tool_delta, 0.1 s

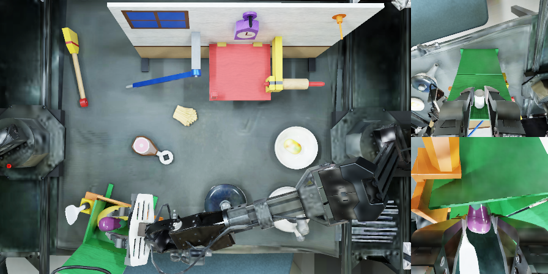R -210 724 -193, -78 62 -8, -7 -20 -98, 32. L -232 643 -300, 10 92 37, -96 0 27, 16. Camera 868, 2 100 2, 100 -2 0

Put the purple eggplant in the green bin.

R488505493499498500468 L500500500500500500498
